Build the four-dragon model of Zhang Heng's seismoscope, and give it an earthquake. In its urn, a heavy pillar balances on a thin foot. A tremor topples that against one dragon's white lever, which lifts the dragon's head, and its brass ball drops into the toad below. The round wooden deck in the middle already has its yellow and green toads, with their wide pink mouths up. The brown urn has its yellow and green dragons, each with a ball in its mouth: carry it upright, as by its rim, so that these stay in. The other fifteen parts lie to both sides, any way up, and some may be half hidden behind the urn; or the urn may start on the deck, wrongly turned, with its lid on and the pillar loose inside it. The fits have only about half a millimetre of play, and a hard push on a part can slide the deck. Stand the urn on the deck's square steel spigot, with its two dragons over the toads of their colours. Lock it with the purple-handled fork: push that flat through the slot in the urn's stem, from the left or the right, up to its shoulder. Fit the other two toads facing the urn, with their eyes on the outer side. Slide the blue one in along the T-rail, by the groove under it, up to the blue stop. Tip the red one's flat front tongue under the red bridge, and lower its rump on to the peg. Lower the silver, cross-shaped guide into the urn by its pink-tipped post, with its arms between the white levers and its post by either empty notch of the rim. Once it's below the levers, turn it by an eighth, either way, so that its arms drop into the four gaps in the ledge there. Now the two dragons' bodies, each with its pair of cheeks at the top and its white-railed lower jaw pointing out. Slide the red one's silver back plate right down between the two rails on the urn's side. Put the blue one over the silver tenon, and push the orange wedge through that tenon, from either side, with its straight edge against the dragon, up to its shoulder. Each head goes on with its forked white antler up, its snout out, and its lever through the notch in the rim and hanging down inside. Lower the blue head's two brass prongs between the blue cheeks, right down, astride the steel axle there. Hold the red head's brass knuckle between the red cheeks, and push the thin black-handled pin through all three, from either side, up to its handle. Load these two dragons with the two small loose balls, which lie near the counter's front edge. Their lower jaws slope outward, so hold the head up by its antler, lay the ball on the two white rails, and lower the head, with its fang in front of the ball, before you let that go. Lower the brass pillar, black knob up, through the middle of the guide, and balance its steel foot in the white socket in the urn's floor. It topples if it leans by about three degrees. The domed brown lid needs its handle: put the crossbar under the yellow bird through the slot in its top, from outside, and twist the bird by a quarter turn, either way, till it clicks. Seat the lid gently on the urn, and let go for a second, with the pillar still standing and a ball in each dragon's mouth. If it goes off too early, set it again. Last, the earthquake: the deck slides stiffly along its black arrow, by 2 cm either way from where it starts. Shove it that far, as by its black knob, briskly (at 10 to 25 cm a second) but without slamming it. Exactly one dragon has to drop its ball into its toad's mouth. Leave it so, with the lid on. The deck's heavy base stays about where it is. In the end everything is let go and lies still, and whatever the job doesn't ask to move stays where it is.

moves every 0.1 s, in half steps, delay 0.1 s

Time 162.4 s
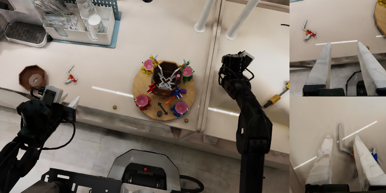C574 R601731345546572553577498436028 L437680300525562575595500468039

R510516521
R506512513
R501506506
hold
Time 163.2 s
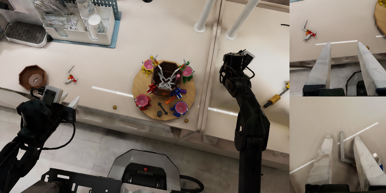C574 R602732347545571553577499436028 L437680300525562575595500468039

R498502500500500502473
R498500500500500500473
R500500500500500500486
hold
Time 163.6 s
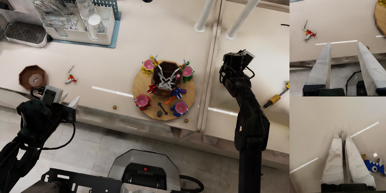C574 R602733348545572553577499436004 L437680300525562575595500468039

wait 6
R496474501 L544494486499516492492
R494446501 L590490469499530484492
R467442474497504517497 L632486454498546478500
R441444446492512534497 L649486446500552476500
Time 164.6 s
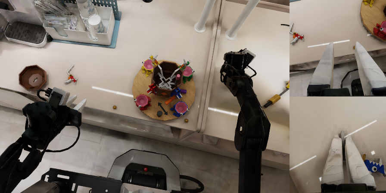C574 R601728345543575550575501434004 L450679295542560568588491453032

R417444412484516546497 L657486445500554476500
R399450394479516553497 L658488443498556476500
R384446389476514555497 L656490441496554476500
R386444389476514555497 L656486441498554476500
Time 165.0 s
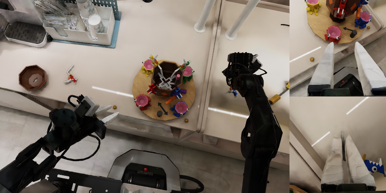C574 R586719326518592535561517422004 L480675284573550547563477426032

R390444390474516556497 L656486439498554476500
R390444386472516556497 L656488439498552476500
R390444390471516554497 L652490440498550476500
R390444390469518554497 L648490440498550476500
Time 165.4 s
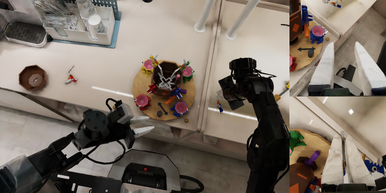C574 R567709305483597517539522411004 L509671273592535517529468410032

R390442390467518555497 L617494452499540482500
R394440387467516555497 L591498463499530486500
R397440391467514555497 L549500479499516492500
R399442394467514553497 L521498490499506496500
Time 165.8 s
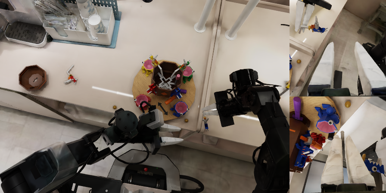C574 R547698285447585501517512402004 L527671266597526497506466406032

R419456415473510540497 L506500497
R436466430479506530497 L506498497
R462482460489500516497 L506498497
R482494479497496505497 L504498497
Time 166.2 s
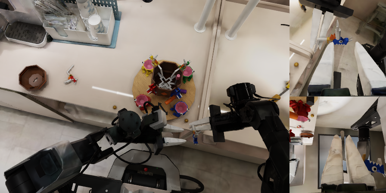C574 R536691273429570494508500400004 L528671266597526497506465406032

R488498492 L502498498
R488500492
R488498492
R488498492
R491498494
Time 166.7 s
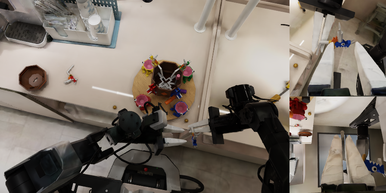C574 R536691272429570493509500400004 L528671266597525496506466406032

R495498497
hold
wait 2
L522506500
L545512500
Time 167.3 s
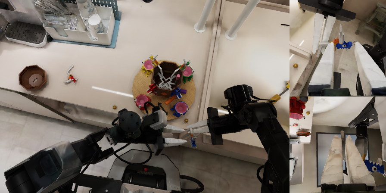C574 R535691272429570493510500400004 L529670266597525496505466406032

L549518499
L538518499
L531512501
L530510499
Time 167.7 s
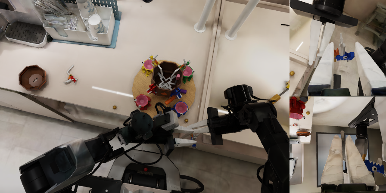C574 R535691272429570493510500400004 L537672266597525496505466406032

L518508499
L508508501
L500504502
L500504502
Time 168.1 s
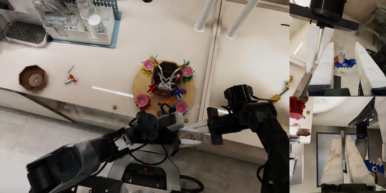C574 R535691272429570493510500400004 L539673265597524496505466406032

L500506502
L498504502
L500504502
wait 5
L500500500500500502468
L500500500500500500468
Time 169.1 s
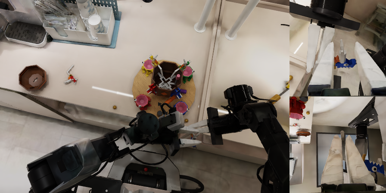C574 R535691272429570493510500400004 L539673265597525496505465406018

L500498500500500500482
L500500498502500500491
L500500498502500500491
L498498500500500500491
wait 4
R500500500500500500514
R500500500500500500511
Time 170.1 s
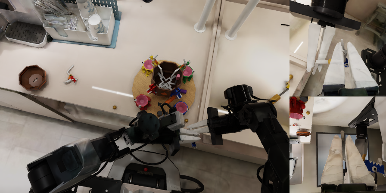C574 R535691272429570493510500400006 L539673266597525496505465406009

R500500500500500500508
hold
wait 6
R523482502 L495488540514488499491
R546464506500502498500 L490474579526474499491
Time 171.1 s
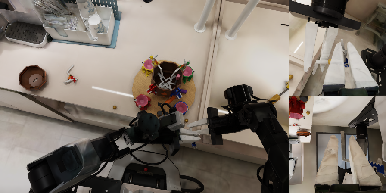C574 R535690272429570492512501401014 L540673266597525497506468405009

R550462515508502501500 L483466627538458499491
R550472515511500502500 L471468666547442502491
R544490529533490502540 L463492688544432506490
R544500539550482505540 L452512704540424509488
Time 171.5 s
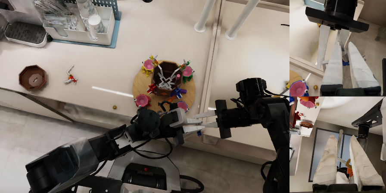C574 R541683279427569501518520404030 L539664285594519529530496405010

R540500562569480508540 L462538635520452507490
R542502584577480508521 L494544544509480504500
R541506582575480509509 L497540519504492501500
R541508582575480509500 L499540506
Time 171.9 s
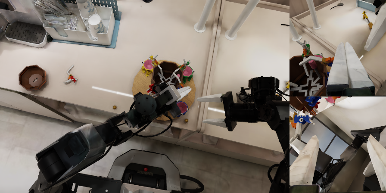C574 R545681292421557521531567433069 L533672304583519553553507415003

R543514580573482509500 L498540502
R545516577571482509500 L497544505
R539514560556488506500 L499528504
R535514546540494505500 L498512502
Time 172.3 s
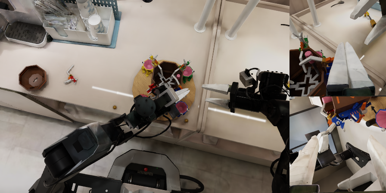C574 R549682305413539532534592480069 L533678304583519552552507415003

R527510526519498503500
R525508514506504499500
R521508506
R519504505
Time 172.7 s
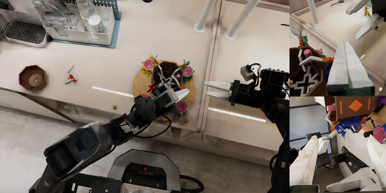C574 R550683308412535532533594489069 L533678304583519552552507415003

R519506505
R519506505
R515504503
R509502502
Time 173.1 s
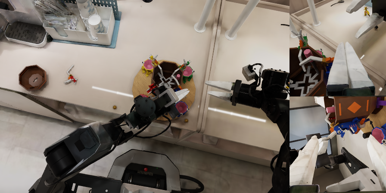C574 R552683308413535534533594488069 L533678304583519552552507415003

R504502501
hold
hold
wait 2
R490502492516500487460
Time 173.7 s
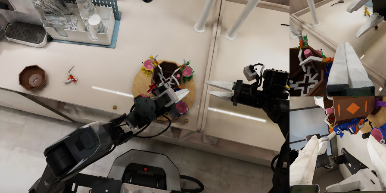C574 R553683308413535534533594488069 L533678304583519552552507415003

R479502484532502474460
R468496471543500468473
R457494465545496465492
R453502464542496464500
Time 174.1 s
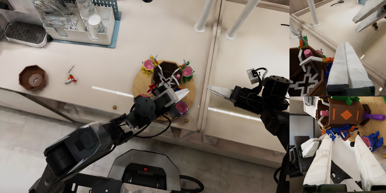C574 R553684306424542549553585509031 L533678304583519552552507415003

R455504466543498466500
R455502466543496466500
R457502465542496464500
R455500467542496464500
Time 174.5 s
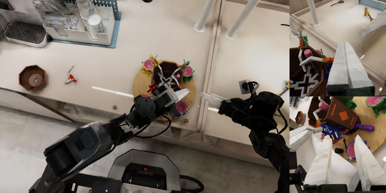C574 R549685302437544564573562529031 L533678304583518552552507415003

R456500469542496464500
R456502469540494462500
R456502469540494462500
R456500471540494462500
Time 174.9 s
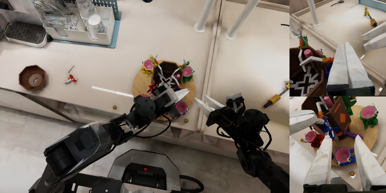C574 R545685299450539577586528542031 L533678304583518552552507415003

R456502471538494461500
R456500473536494461500
R457498475534494463500
R456504494522494476500
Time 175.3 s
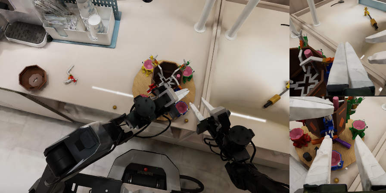C574 R541683296461529587590491543031 L533678304583518552552507415003

R457514510510492488500
R467512510503494495500
R476502502
R479496496
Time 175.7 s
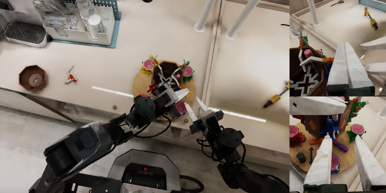C574 R538687298462529588589485544031 L533678304583518552552507415003

R479494496502494500500
R479494496502494500500
R481494495502494500500
R487496496
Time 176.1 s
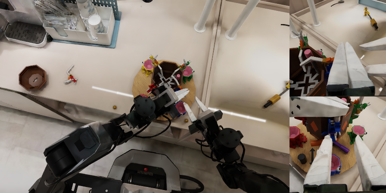C574 R537686298461529587588485545031 L533678304583518552552507415003

R491498498
R494498499
hold
hold
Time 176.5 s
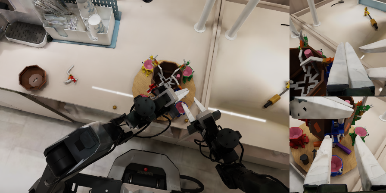C574 R536685298460528587588485545031 L533678304583518552552507415003

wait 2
R497506515
R491508528498498500500
R494510525
R496510523
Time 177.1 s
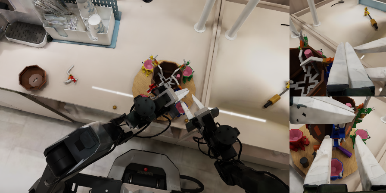C574 R533686301458528586587485547031 L533678305583518552552507415003

R498508523498500500500
R500508520
R501506516
R499506514
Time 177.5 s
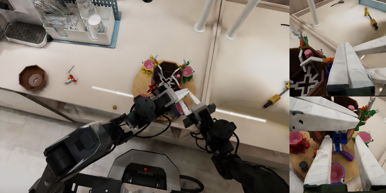C574 R532687303457529586587485548031 L533678305583518552552507415003

R499508514
R497508515
R497508515
R496508513
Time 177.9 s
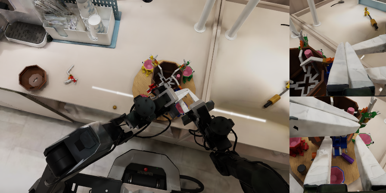C574 R531687306458529586587485548031 L533678305583518552552507415003

R499506508
R501504504
R500504502
hold
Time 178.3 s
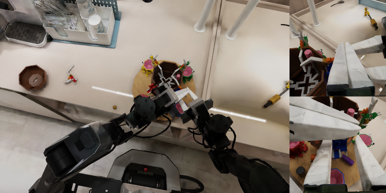C574 R531688307458529586587485548030 L533678305583518552552507415003

hold
hold
hold
hold
R500500500500500500470
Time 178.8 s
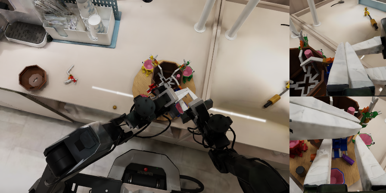C574 R531689307458529586587485548030 L533678305583518552552507415003

R500500500500498500470
R500500500500500500483
R500500500500500500492
R500500500500500500492
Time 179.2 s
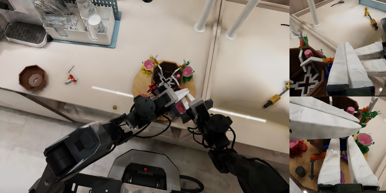C574 R531689307458529586587485547009 L533678305583518552552507415003

R500500500500500500492
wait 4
L500500500500500500514
L500502500500500500511
L500500500500500500508
hold
hold
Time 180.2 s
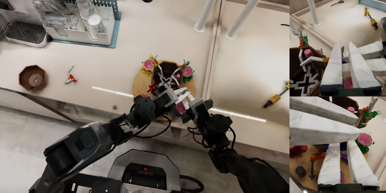C574 R531689307458529586587485547009 L533678304583518552552507415013

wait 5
L477488486
L456476471
L445474476488500490500
L445476490480500479500
R504492497496500501492 L432498506458500469536
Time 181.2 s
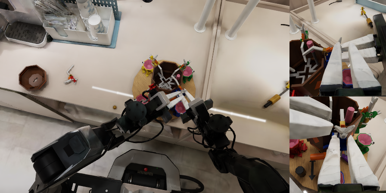C574 R531689307458529586587485547009 L525675300585517550551497414013

R508482497494500499492 L419512515440502460536
R507482493481498495492 L411516522434500459523
R507482495472496493492 L411510524436500459505
R506480497468496494492 L430508519451500466500
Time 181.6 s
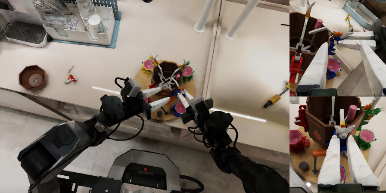C574 R530688305457542580585489552009 L510678302591513539539444427049

R506478499468498494492 L444508516465498476500
R511480502468498494492 L473506507482500489500
R511482502468496494492 L489506506
R516490507477500494492
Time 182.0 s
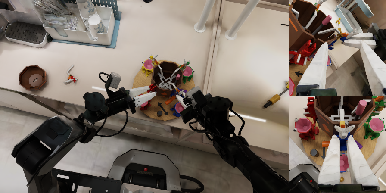C574 R529686303456562565582497557009 L503678304592509538533429437049

R514498510485502495492
R514504508493502497492
R514502508
R516500507
